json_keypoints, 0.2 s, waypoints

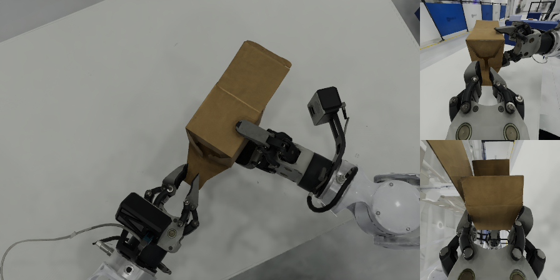R 378 -89 170, 81 59 -1, -1 0 -100, 92. L 357 4 163, 50 -87 2, -87 -50 0, 14. Camera 222 36 908, 22 -11 -97, -44 -90 0
{"right": {"points": [281.0, -160.0, 170.7, 378.6, -89.6, 225.9, 377.5, -89.3, 114.1]}, "left": {"points": [297.2, 108.5, 160.9, 341.9, -4.1, 163.4, 371.4, 12.7, 163.3]}}

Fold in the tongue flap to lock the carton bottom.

{"right": {"points": [280.0, -159.0, 170.2, 377.6, -88.8, 222.3, 376.5, -88.0, 117.3]}, "left": {"points": [288.7, 119.9, 157.2, 340.3, 11.2, 159.7, 357.6, 21.2, 159.6]}}
